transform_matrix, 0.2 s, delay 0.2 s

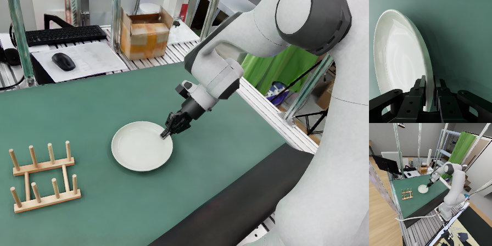R 486 -10 42, -1 67 -74, 1 -74 -67, 9. Camera 34 414 718, 49 -53 -69, -55 -80 23
matrix: 1.000 0.014 -0.012 0.486 0.019 -0.740 0.672 -0.010 0.000 -0.673 -0.740 0.042; gripper: 0.009

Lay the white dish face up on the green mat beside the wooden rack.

matrix: 1.000 0.015 -0.016 0.486 0.022 -0.733 0.679 -0.009 -0.002 -0.680 -0.734 0.044; gripper: 0.000
